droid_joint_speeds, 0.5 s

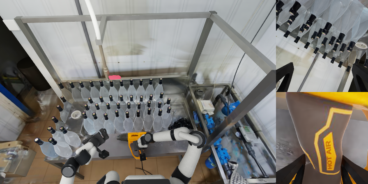R joints 49 164 89 -135 9 -10 -55, 311 16 61, 16 3 -99, -18 98 0, 52. L joints 47 69 126 -141 26 -38 -87, 281 265 377, 78 -1 -63, -34 84 -43, 90. Camera -65 34 1158, 65 -1 -76, -2 -100 0

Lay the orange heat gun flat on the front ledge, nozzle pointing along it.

[0.09, 0.11, -0.04, 0.06, -0.08, 0.06, 0.03, 0.89, 0.00, 0.00, 0.00, 0.00, 0.00, 0.00, 0.00, 0.01]
